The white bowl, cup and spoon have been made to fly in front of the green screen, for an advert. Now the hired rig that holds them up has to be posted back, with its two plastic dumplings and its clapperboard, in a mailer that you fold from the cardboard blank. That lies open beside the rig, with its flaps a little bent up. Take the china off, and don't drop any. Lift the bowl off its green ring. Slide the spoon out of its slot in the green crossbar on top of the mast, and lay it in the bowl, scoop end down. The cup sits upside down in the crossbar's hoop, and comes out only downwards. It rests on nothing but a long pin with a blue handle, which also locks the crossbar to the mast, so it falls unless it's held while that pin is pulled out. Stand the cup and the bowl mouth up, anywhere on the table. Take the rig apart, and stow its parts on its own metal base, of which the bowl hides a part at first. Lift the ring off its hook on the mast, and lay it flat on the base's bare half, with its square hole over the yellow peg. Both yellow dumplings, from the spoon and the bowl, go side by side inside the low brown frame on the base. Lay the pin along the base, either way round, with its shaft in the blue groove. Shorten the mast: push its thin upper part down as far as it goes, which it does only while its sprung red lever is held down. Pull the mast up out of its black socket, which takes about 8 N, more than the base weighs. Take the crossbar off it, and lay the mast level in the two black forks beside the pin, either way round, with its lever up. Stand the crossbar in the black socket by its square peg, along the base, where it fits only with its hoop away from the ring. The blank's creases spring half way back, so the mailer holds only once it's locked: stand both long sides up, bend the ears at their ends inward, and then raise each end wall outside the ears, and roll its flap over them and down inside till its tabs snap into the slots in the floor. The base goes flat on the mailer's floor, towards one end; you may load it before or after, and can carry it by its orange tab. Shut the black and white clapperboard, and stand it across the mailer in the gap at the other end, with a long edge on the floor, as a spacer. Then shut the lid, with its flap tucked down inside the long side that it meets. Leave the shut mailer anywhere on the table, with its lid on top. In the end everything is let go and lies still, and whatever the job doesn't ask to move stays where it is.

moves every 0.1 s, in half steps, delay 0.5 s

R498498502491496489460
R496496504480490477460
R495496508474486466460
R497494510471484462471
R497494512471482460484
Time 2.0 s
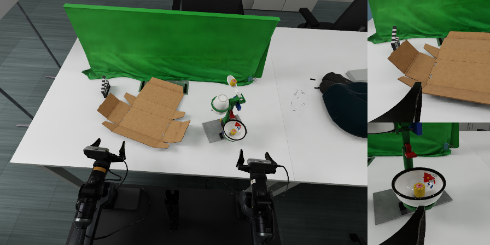C558 R584694330512523596599497488100 L432694342508522597599507490100

R497494512469480460495
R497496512469480460500
R499496514471478462500
R499498514471476462500
R497500516471474464500
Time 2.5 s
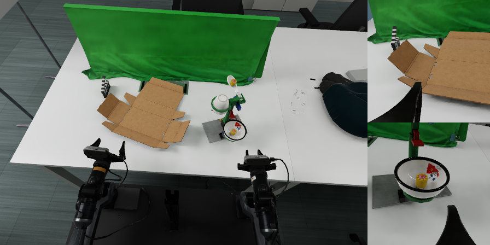C558 R583693331509536593598479499038 L432694342508522597599507490100

R495500516472472466500
R495502516472472468500
R495502516472470470500
R493504519472470470500
R491506519474468470500
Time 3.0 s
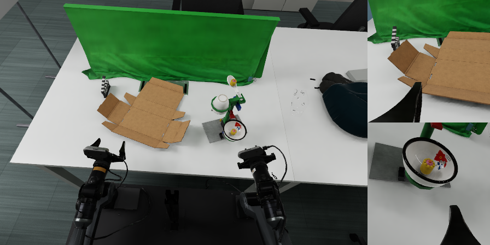C558 R581693334507552585587456520037 L432694342508522597599507490100

R493506519474470472500
R493508519474466470500
R491508521474466472500
R491510521474464472500
R489512521474464474500
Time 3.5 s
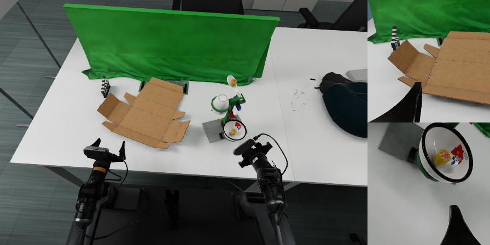C558 R579693338503566575571446545037 L432694342508522597599507490100

R489514521474462474500
R489514521474462476500
R489516521474462476500
R489518519474460478500
R489520519475460480500
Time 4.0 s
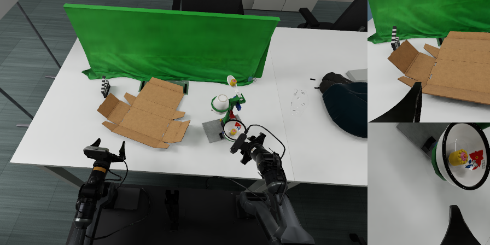C558 R577695342500578563547444568037 L432694342508522597599507490100

R489520519475458480500
R487524519477460482500
R485526517477464486500
R489534517483474489500
R493534515489482493500
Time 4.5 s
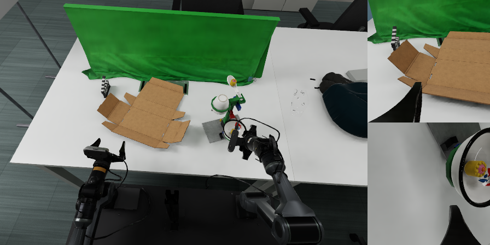C558 R575699346498587549518452586037 L432694342508522597599507490100

R497532512494490496500
R499526514498494498500
R499524510
R499526508
R500526506
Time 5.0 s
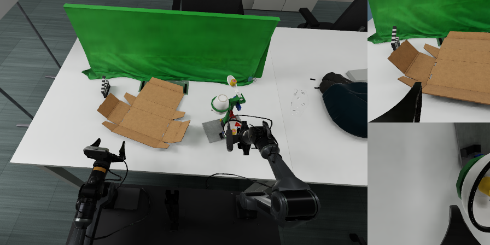C558 R572705349497594535495465593037 L432694342508522597599507490100

R500526504
R500524504
R500520502
R500514500
R500510498
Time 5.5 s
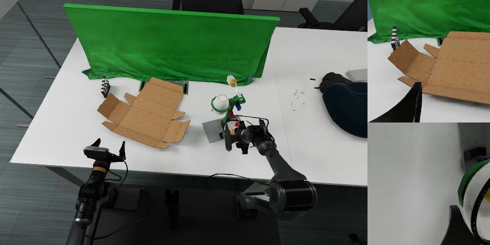C558 R572709352497594535493465593037 L432694342508522597599507490100

R500510496
R500510496
R500510496
R500506498
hold
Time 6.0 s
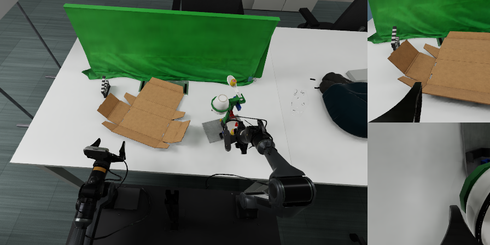C558 R572711353497593535493464593037 L432694342508522597599507490100

hold
hold
hold
R500500500500500500463
R500500500500500500463
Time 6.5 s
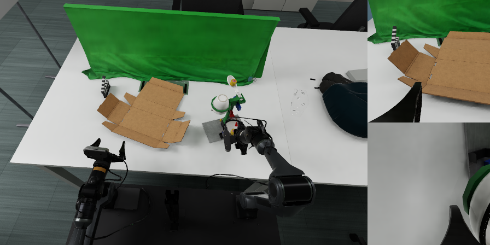C558 R572712352497594534492465594037 L432694342508522597599507490100

R500500500500500500479
R500500500500500500493
R500500500500500500493
R500500500500500500493
R500480498
R502460494
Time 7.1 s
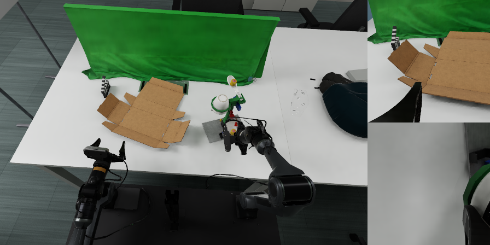C558 R572712352497594534492466594009 L432694342508522597599507490100

R527454490498510500493
R552452492500520500493
R576466497500530500493
R586476500500536500493
R576480501500530500493
R577488505500530500493
R581496506498530500493
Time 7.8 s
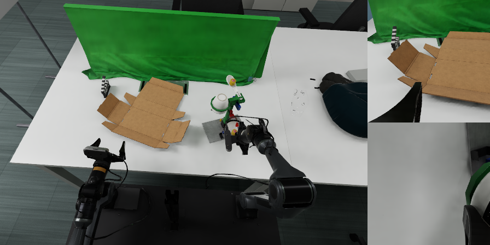C558 R575709350498595531496469595008 L432694342508522597599507490100

R573498507498526500493
R577502511500524500493
R581504514500526500493
R575504517500524498493
R580504523502524498493
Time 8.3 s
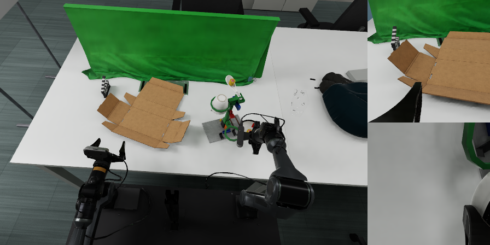C558 R591708350505596529517471594008 L432694342508522597599507490100

R586504524504524498493
R580504523504522496493
R584504522502522496493
R588506522502524496493
R584504520502524496493
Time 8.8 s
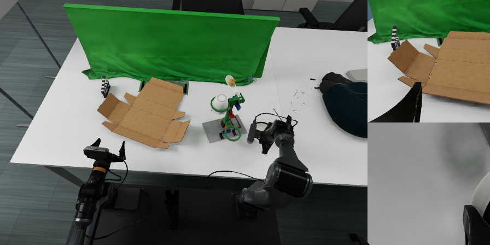C558 R605711351507597524533475591008 L432694342508522597599507490100

R575506517502522496493
R565506516504518496493
R559504514504516496493
R547508513504512496493
R535508512504510494493
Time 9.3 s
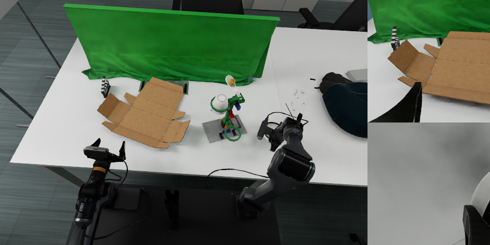C558 R620716354510597520547477585008 L432694342508522597599507490100

R527508510504506494493
R521500509504506496493
R516500505504504496493
R516502503504504496493
R514506503504504496493
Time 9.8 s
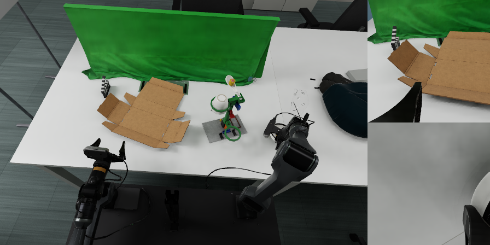C558 R628720355512598518554478581008 L432694342508522597599507490100

R512510501
R510508499
R510502499
R508502497
R508500495
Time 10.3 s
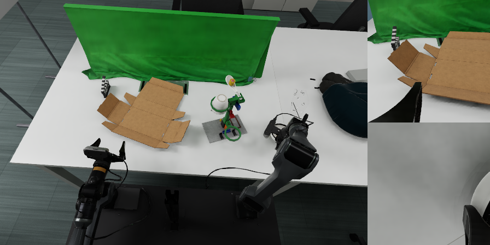C558 R629723357513597519554477581008 L432694342508522597599507490100

R508500495
R508500495
R508500495
R506500496
R506500496
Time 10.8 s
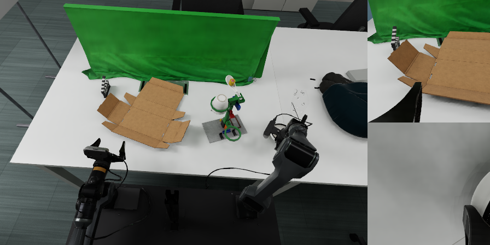C558 R629724357514597520554475580008 L432694342508522597599507490100

R504500496
hold
hold
hold
hold
R498500500500500500527
